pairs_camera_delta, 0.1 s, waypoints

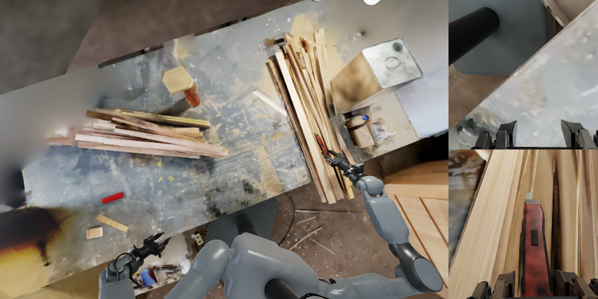R 621 16 1131, -27 -52 81, 93 -37 7, 43. L -302 450 962, 42 -10 90, -86 -34 37, 48. Camera 1185, 0 -18 -98

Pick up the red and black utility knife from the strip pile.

R: position x=-1 y=-2 z=+4 rotation rx=-0.2 ry=+0.2 rz=-0.3 grip=-1 | L: position x=+0 y=+0 z=+0 rotation rx=+0.1 ry=+0.3 rz=+0.4 grip=+2
